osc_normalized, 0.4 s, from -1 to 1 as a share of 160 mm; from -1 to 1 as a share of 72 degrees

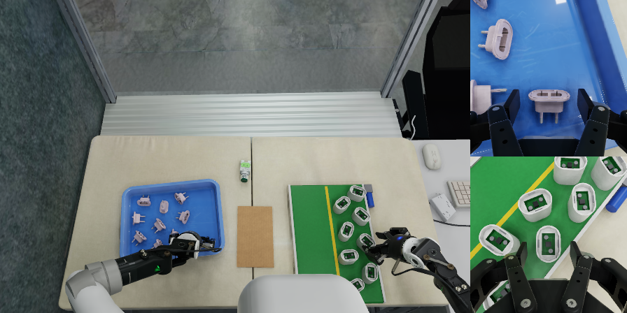R 366 -366 85, 41 32 -85, 63 -78 0, 61. L 407 181 28, 42 -8 -90, -18 -98 0, 67. Camera 4 50 1266, 50 0 -87, -2 -100 -1

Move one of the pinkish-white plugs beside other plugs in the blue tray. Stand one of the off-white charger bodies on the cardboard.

[0.025, 0.023, -0.139, 0.004, 0.000, -0.001, 0.52, 0.009, -0.002, -0.032, 0.002, 0.002, 0.003, 0.52]
